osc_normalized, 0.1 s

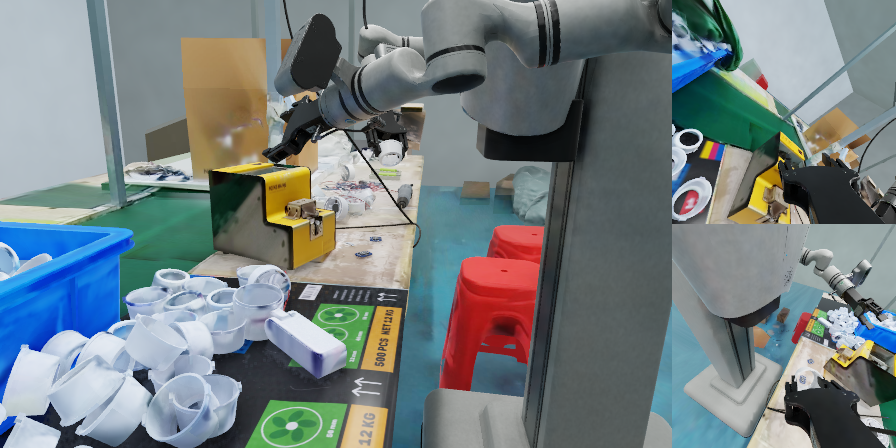R 192 -128 162, -23 72 -66, 87 45 18, 44. L 332 143 213, 74 -59 -31, -21 -64 74, 63. Camera 105 845 274, 19 -95 -26, -98 -20 0

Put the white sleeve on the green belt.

[0.000, 0.027, 0.014, 0.023, 0.011, -0.004, -0.06, -0.021, -0.010, 0.004, -0.026, 0.004, 0.005, -1.00]
